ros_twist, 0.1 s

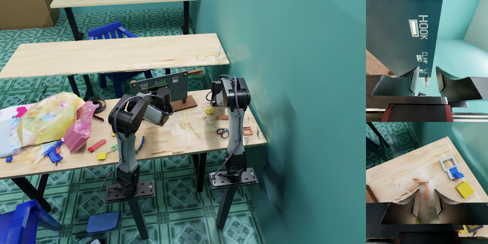R 506 -294 25, 79 -36 -50, -42 -91 0, 41. L 454 45 223, 98 21 0, 0 0 100, 48. Camera -539 74 974, 69 -10 -72, -14 -99 0

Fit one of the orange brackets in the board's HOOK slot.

right_twist: {linear: {x: -0.002, y: 0.003, z: 0.009}, angular: {x: -0.01, y: -0.03, z: -0.02}}
right_gripper: {position: 0.041}
left_twist: {linear: {x: 0.000, y: 0.000, z: 0.000}, angular: {x: 0.00, y: 0.00, z: 0.00}}
left_gripper: {position: 0.047}
